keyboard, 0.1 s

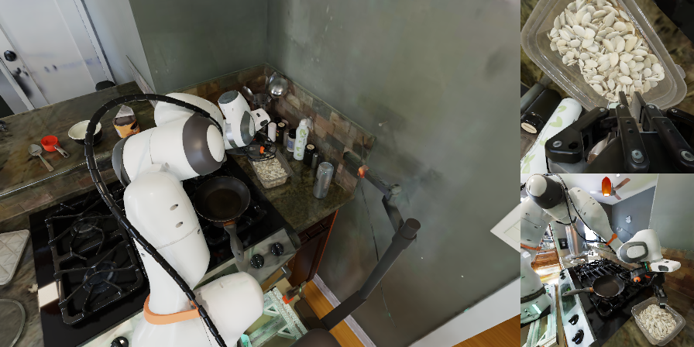R 12 797 864, 33 92 22, -90 23 36, 14. Camera 886, 0 73 69, 100 0 0

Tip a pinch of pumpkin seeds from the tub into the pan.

> d1 f3 w1 x1
